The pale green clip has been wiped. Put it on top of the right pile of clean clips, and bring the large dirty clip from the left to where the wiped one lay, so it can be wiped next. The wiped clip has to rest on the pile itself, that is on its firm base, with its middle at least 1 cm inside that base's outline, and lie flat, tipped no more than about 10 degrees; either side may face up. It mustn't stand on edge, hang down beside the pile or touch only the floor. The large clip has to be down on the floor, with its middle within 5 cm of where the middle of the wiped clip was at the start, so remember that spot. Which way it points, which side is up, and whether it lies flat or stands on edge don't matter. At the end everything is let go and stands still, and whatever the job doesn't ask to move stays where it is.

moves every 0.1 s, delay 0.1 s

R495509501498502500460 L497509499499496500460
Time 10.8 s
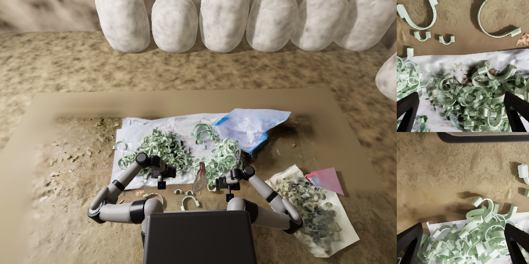C556 R546808353501600496400501498089e604749296 L455794365501600500400501498089e399737302

R489519502497505500460 L494517499497492500460
R480532504494508501461e485524510 L490531497494487500465
R476539505493510502482e481527514 L486539497493484499485e499501496
R471544509493512502500 L484550495492480498500e500504496
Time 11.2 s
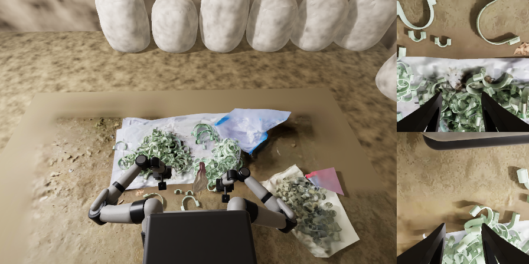C556 R540821351501599486400502506035e598757298 L453805364503600494401502483039e399740301

R466548512492513503500 L480553496492478499500
R460552506490513504500e465534518 L479553498492476499500
R456551504490514504500e465526520 L482558493490476497500
R451541508490515505500 L484558494491477495500
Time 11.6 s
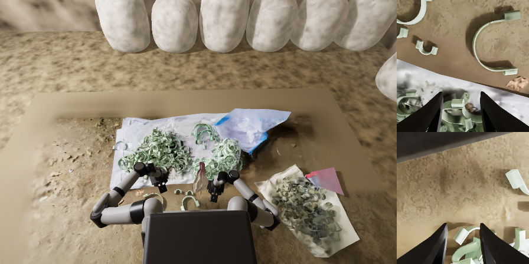C556 R526842352495596472403502524035e585770304 L445826362509598483412500453039e400746300

R446533512490516505500 L483557496492477495500
R437523509490515507500e459518522 L485552496493478496500
R432515506489516508500e460511523 L487547496494480496500
R436508509490515508500 L491537498496484496500
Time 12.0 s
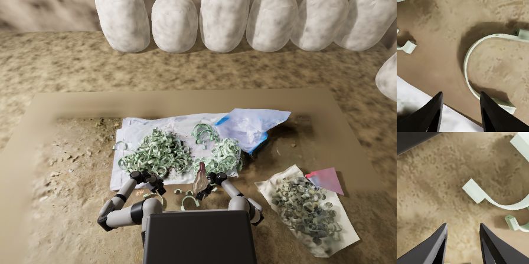C556 R507853354484591462410502543035e572778309 L439845360520596479427500431039e403755298

R439504510491515508500 L492530499497487496500
R450502508493512507500 L496515500499493498500
R459501506494510506500e478498515 L499504500
R478503502496506503500e490495511
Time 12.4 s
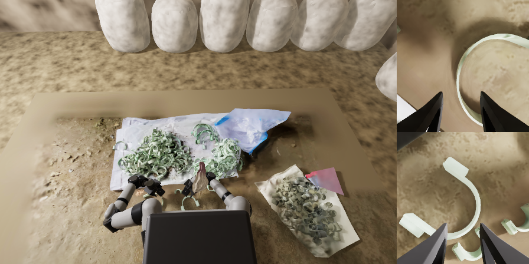C556 R483854356466582455420499560035e558781314 L437855359527594478438500422039e407762298

R495501502 L499500502
R499499503 L498500501
R499500503 L497500501
R499500503 L498499501
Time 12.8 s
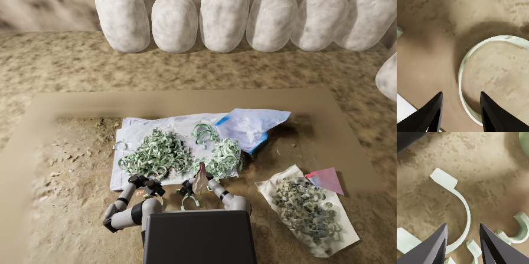C556 R483855355467582454420501559035e556780316 L437855360527594479438500422039e407762298

R499500503 L498500501
R499500502
hold
hold
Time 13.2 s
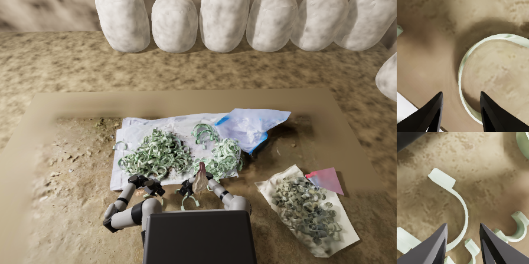C556 R482855356466582454420500560035e555781316 L437855360527594479438500422039e407762298

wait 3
R496508498 L501507500
R492516496 L502515499
R489520492 L505520496
R488520491 L508522494
R491516490e491500503 L508517495
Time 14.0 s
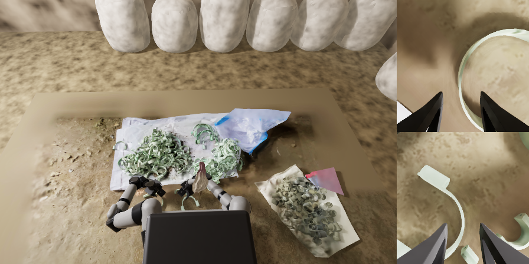C556 R479862355466583455421501561035e552781317 L437862360526594480438500421039e409765299

R493510492e495499503 L506511496
R497504496 L504504498
R497499499 L501502499
R498499499 L501501498
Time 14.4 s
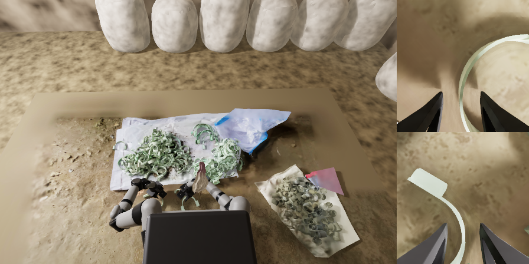C556 R479865353465582454422501562035e550781317 L438864359526594479438500421039e411767300

R498499499 L501501498
R498499499 L501501498
R498499499 L501501498
L502501498
L501500499
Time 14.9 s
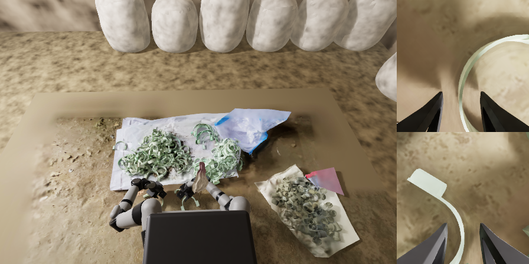C556 R478865353465582454421501562035e550781317 L438865359527594479438500421039e411767300

hold
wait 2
R500500500500500500465 L500500500500500500461
R500500500500500500465 L501500500500500500461
R500500500500500500480 L501500500500500500477
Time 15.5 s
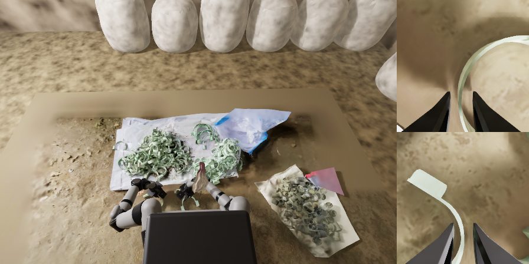C556 R478865353465582455421500561007e550781317 L438865359527594479438500421006e411767300

R501501499500500500495 L500500500499500500494
R501501499500500500495 L499500500499500500494
L500500500500500500495
hold
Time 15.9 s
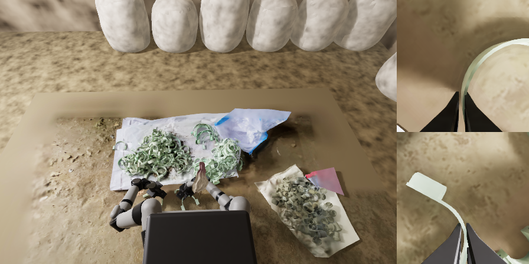C556 R478865353465582455421500561006e550781317 L438865359527594479438500422005e411767300

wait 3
R506491500500505500496 L501493502500499500495
R512482499500510500496 L502485505500498500495
R526480500499519500496 L507480513500492500495
R538486498498526499496 L511481518500487500495
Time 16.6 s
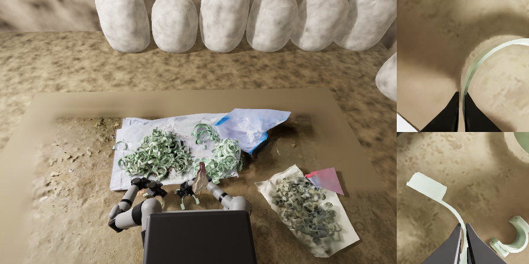C556 R480858355460582460427497568005e558781313 L439861360528594480441500419005e410766299

R547488502498531498496 L518482518500484500495
R549487508498533498496 L522486513500481501495
R551484524499535499496 L527489505500478500495
R549483531499535499496 L530493497499476500495
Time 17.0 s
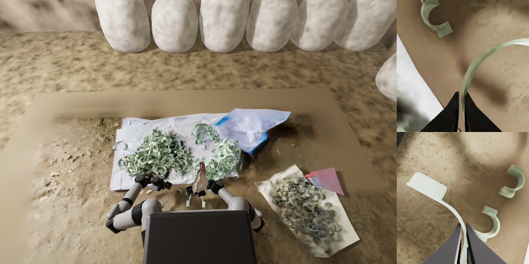C556 R495851358446582480463499593005e575781301 L447854369531594489464501407005e409765297

R547483538499534499496 L532495492499475500495
R543484540498533500496 L533495492499475499495
R543487540499534501496 L534497489499475499495
R542487539500535501496 L534499487500475499495
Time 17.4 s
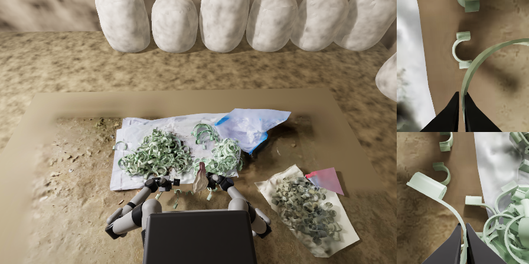C556 R514844376444582508512499599005e581780295 L459851368533594500500500400005e409769291

R540488534499534501496 L536502484500477499495
R539487533499534502496 L533505483500479499495
R541483536499534502496 L528512483500483499495
R541481537499534502496 L526516482500485499495
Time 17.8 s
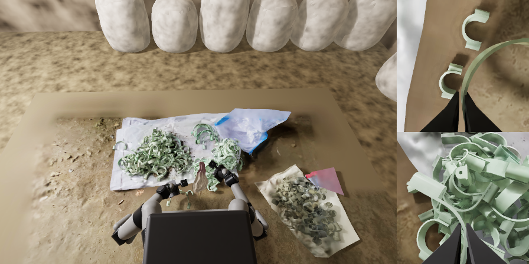C556 R532838393455582534558498582005e576784293 L472853362532594511532500405005e415777286

R541479539500534502496 L519519485500490500495
R543476542501535501496 L514520488499494499495
R541484542501534501496 L505516495500497500495
R538493540501533502496 L501511499
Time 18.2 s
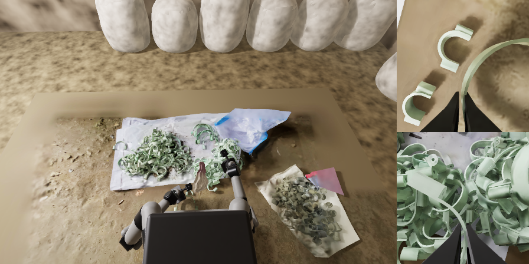C556 R552831411479582554592498539005e561788303 L480861356531594514544499410005e423784281

R534513534500534502496 L500507503
R529526532500534502496 L501506503
R516534527500526503496 L500504503
R508534522500521503496 L499501503
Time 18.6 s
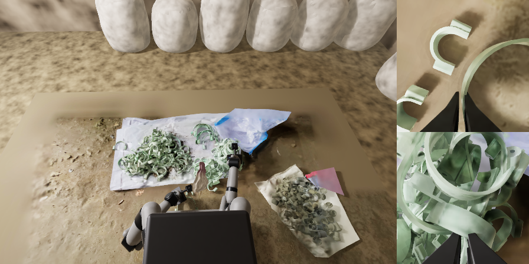C556 R567841424505582557600499493005e544784317 L480864356531594514544499410005e424785281

R504523516501513502496 L499499504
R499515511502507502496 L499499504
R499509508502503501496 L499499503
R500507504 L499499503
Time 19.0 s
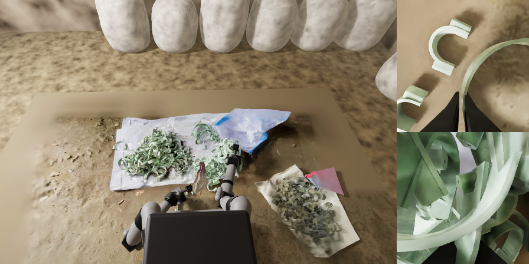C556 R569850428512582556598499480005e539776327 L480864356531594515544499410005e425785281

R502503502 L499499502
R502500502
R503498501
R502498500
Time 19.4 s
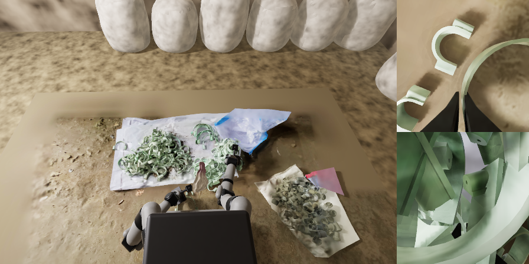C556 R568852428512582557598499480005e540775328 L480864357531594515544500410005e425785281

hold
hold
hold
hold
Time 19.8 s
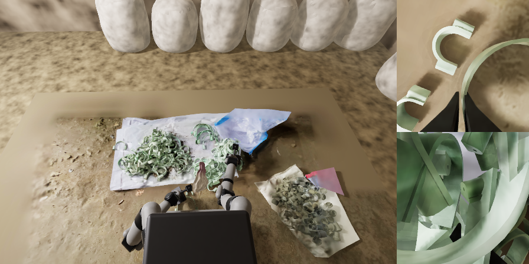C556 R569850429512581557598500480005e540774328 L480864357531594515544500410005e425785281

hold
R501501500499501500539 L500500500500499500523
R501500500500501500539 L500500500500499500523
R499500500500500500529 L500500499500500500518
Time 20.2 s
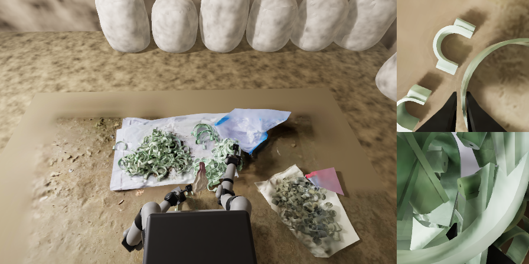C556 R569851428512582556598500479024e540774329 L480864357530594515545500411018e425785281

R500499501500499500509
R500501500
R499502499
hold
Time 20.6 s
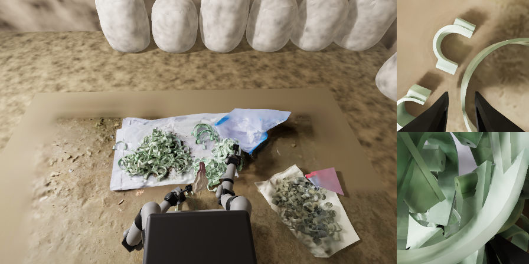C556 R569851428513582556598500478042e539775328 L480864357530594515545500411027e424785280

R499486494 L495488497
R497474488 L489476495
R492462477 L475466493
R484463463 L465464488
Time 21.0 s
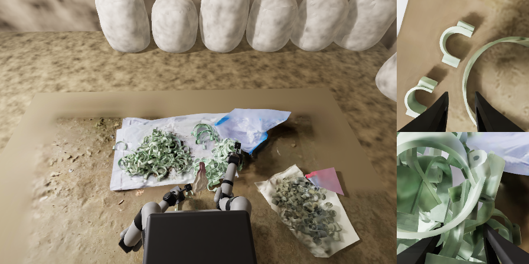C556 R569838425513581558598499479042e537781321 L476854356531593518545502411027e419781278

R487461455 L463474485
R490461454 L467485483
R492468461 L482497486497500500500
R495477468 L496502491
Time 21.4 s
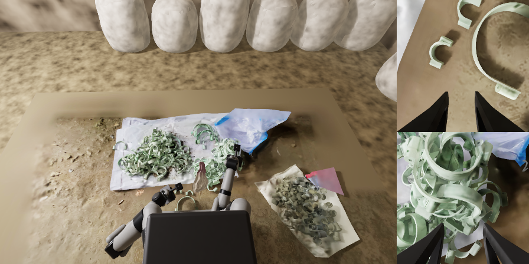C556 R564820409512581558598501478042e534790309 L461846352528594517546503411027e410774273

R497491482 L505500496e497495505
R500499494 L504499498e496495505
R500503498
R500503498 L499498503
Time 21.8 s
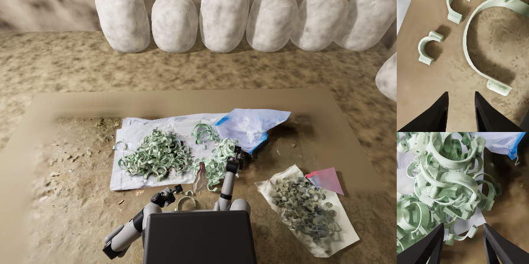C556 R564817405512581557598500479042e535792305 L464847350531594515546499411027e408773273

R500503498 L499499502
R500503498
R500503498
R499502499
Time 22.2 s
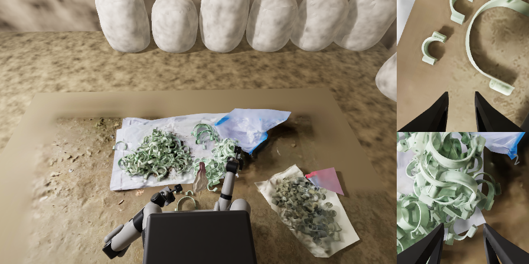C556 R564818404512581557598500479042e535792305 L463846351530594516545500411027e408773273

hold
hold
hold
hold
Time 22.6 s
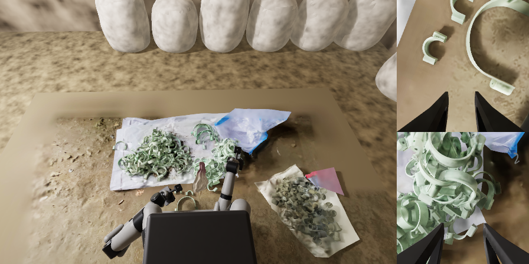C556 R564818404512581557598500479042e535792305 L463846351531594516545500411027e408773273

hold
hold
hold
hold
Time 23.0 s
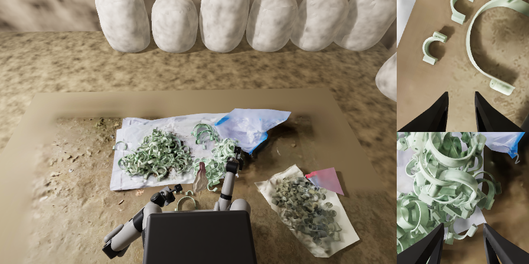C556 R564818404512581557598500479042e535792304 L463846351531594516545500411027e408773273

hold
hold
hold
hold
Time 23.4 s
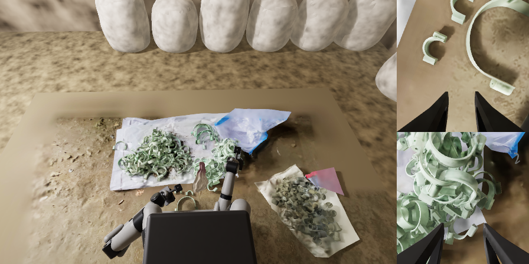C556 R564818404512581557598500479042e535792304 L463846351531594516545500411027e408773273

hold
